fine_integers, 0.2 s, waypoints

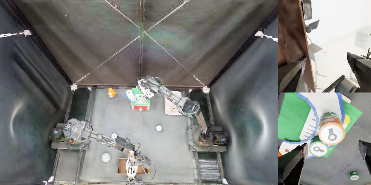R 278 -30 201, 0 1 -100, -85 -53 -1, 73. L -263 51 170, -65 -1 -76, -76 0 65, 61. Camera -212 17 1258, 43 -1 -90, 1 -100 1
27839,-2991,20066,-27421,15138,45,7300,-26305,5093,17007,18161,-18037,-6607,6062

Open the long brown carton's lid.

28177,-3060,19924,-27390,15121,33,7294,-29050,4435,16232,18579,-18255,-6189,6024
